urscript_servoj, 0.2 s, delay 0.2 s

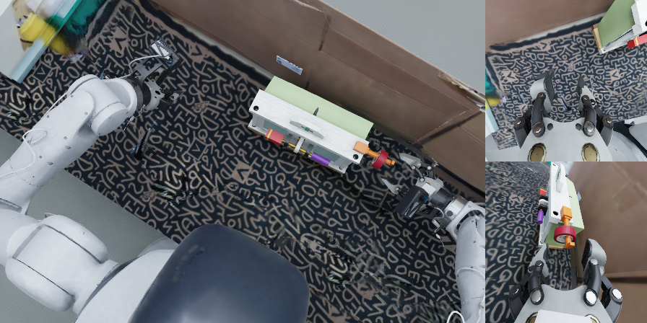R joints -1 -47 -34 -52 -64 -25 -65, 517 -194 193, 18 94 -28, 87 -2 50, 64. L joints 99 -41 -105 -125 36 2 -67, 399 347 217, 60 -16 -79, -26 -97 0, 40. Camera 185 14 1272, 14 9 -99, 53 -85 0
servoj([-0.0107, -0.8168, -0.5974, -0.9023, -1.1172, -0.4344, -1.1412]) # right
rq_move(120) # right
servoj([1.7253, -0.7184, -1.8370, -2.1798, 0.6261, 0.0357, -1.1656]) # left
rq_move(170) # left

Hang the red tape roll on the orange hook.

servoj([0.0041, -0.7864, -0.6101, -0.8937, -1.1400, -0.4447, -1.1793]) # right
rq_move(118) # right
rq_move(168) # left
